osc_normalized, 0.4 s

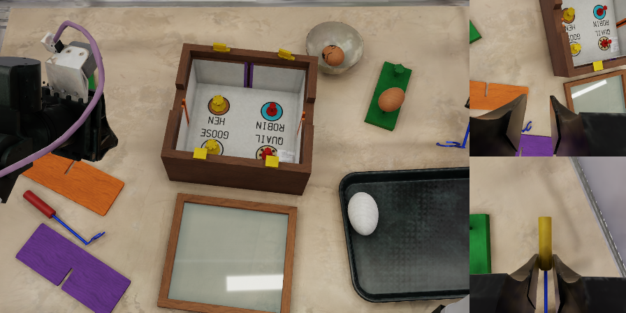R 446 -464 87, 65 -24 -72, -40 -92 -5, 18. L 322 210 203, 60 -35 -72, -34 -93 17, 31. Camera 0 2 855, 40 0 -92, -1 -100 0

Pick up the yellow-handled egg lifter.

[-0.074, 0.338, 0.138, 0.260, -0.114, -0.041, 1.00, 0.027, -0.193, -0.005, -0.103, 0.130, -0.074, 0.33]
